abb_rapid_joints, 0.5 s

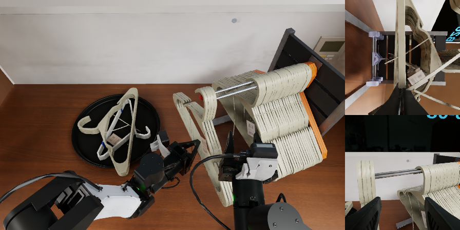R joints 56 37 30 23 58 -13, 243 -152 365, 99 -6 14, -6 -100 0, 52. L joints -42 100 33 64 3 -89, 332 -69 182, 69 -72 -4, 4 -2 100, 3. Camera -7 -7 779, 60 2 -80, 1 -100 -1
T_ROB_R: MoveAbsJ [55.6,37.3,29.9,22.7,57.8,-13.0], vmax, fine, tool0;
T_ROB_R: g_MoveTo 52.0;
T_ROB_L: MoveAbsJ [-42.5,99.8,33.1,64.4,3.3,-89.5], vmax, fine, tool0;
T_ROB_L: g_MoveTo 3.1;

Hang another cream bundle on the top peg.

T_ROB_L: MoveAbsJ [-47.0,114.3,53.2,60.4,-2.8,-89.8], vmax, fine, tool0;
T_ROB_L: g_MoveTo 0.0;
